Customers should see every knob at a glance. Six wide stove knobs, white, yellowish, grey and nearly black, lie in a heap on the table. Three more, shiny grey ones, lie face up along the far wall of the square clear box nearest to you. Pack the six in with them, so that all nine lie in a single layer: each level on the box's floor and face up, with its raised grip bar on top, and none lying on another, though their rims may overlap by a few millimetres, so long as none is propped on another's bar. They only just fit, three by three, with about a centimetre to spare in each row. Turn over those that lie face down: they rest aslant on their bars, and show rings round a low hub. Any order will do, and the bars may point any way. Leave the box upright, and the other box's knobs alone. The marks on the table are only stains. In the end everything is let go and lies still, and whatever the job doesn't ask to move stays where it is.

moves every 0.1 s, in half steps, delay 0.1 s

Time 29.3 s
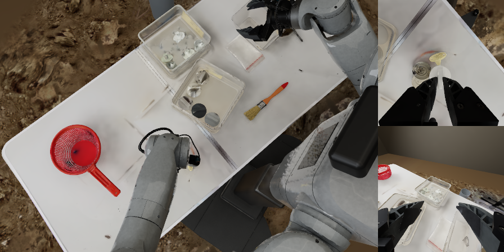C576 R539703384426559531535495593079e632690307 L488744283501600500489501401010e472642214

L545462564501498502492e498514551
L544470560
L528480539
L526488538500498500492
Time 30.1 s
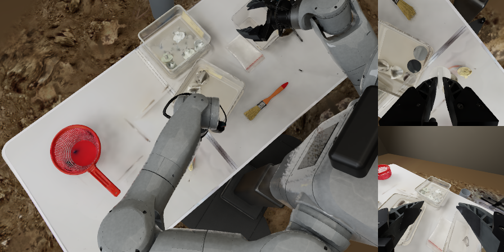C576 R539703384426559531535495593079e632690307 L504736304501600501492501400010e472646235

L537498547
L549498561500498500492e520500575
L530498540e512492551
L524498539500498503492
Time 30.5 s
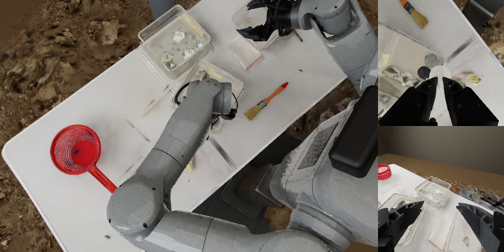C576 R539703384426559531535495593079e632690307 L511736313501600501493501400010e475647246

L531500549
L543498555500498500492
L528498539
L524498532
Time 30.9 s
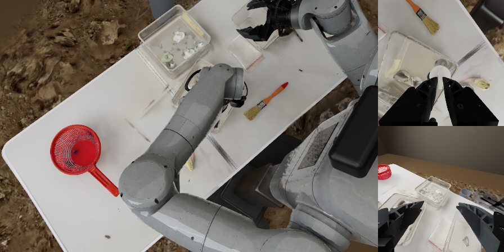C576 R539703384426559531535495593079e632690307 L517736322499600501494501400010e480647256

L522500531499496498492
L524498529e519488536
L519498523e515484531
L507498520
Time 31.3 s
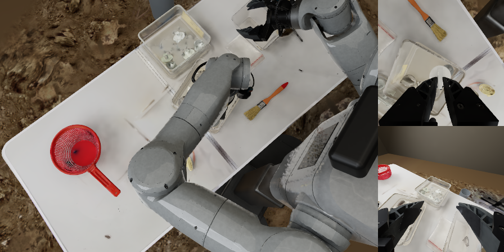C576 R539703384426559531535495593079e632690307 L522736328501600500496500400010e483647263

L508500514
L508500511
L510500510
L507500510
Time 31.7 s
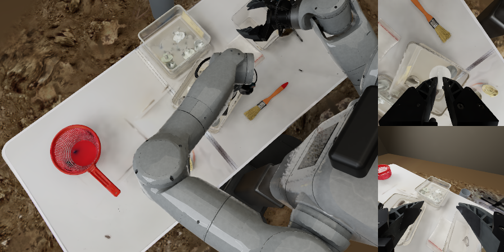C576 R539703384426559531535495593079e632690307 L524735331500600501496501400010e485646266

L509498508e508488514
L509498508500498500492e506486515
L500498507
hold
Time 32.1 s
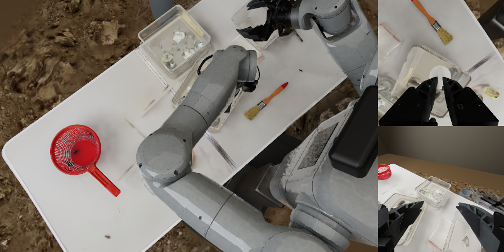C576 R539703384426559531535495593079e632690307 L526736333500600501496501400010e486645268

hold
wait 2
L501510502
L501520502
L502544499
